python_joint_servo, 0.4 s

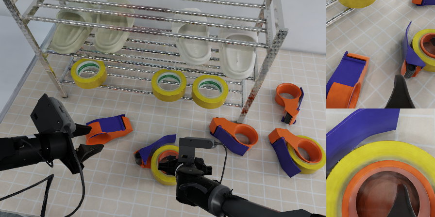R joints 56 108 -61 -50 35 91, 299 -8 45, 55 7 -83, 10 -99 -2, 51. L joints 18 53 -45 -50 66 75, 240 214 235, 56 -53 -63, -69 -73 0, 51. Camera 13 2 768, 54 10 -84, 18 -98 0
right.servo_j([0.985, 1.886, -1.066, -0.868, 0.605, 1.588])
right.gripper.move(0.051)
left.servo_j([0.310, 0.921, -0.782, -0.880, 1.151, 1.311])
left.gripper.move(0.051)

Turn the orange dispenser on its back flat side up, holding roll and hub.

right.servo_j([0.967, 1.908, -1.056, -0.871, 0.575, 1.587])
right.gripper.move(0.000)
left.servo_j([0.305, 0.920, -0.772, -0.882, 1.142, 1.305])
left.gripper.move(0.050)
